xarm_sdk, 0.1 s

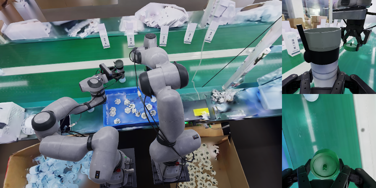R 670 -126 110, 2 2 -100, 98 -20 2, 70. L 665 93 133, 55 -79 -27, -83 -56 -1, 54. Camera -140 -3 1189, 48 -3 -88, -10 -100 -2
right.set_servo_cartesian([670.2, -125.6, 110.1, 179.0, -1.3, 78.7])
right.set_gripper_position(664)
left.set_servo_cartesian([665.1, 93.4, 133.1, -178.7, -74.6, -56.9])
left.set_gripper_position(515)

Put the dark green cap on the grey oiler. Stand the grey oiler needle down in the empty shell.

right.set_servo_cartesian([660.3, -87.0, 163.2, 180.3, 0.0, 92.2])
right.set_gripper_position(286)
left.set_servo_cartesian([665.2, 93.5, 133.1, -178.7, -74.6, -56.9])
left.set_gripper_position(135)
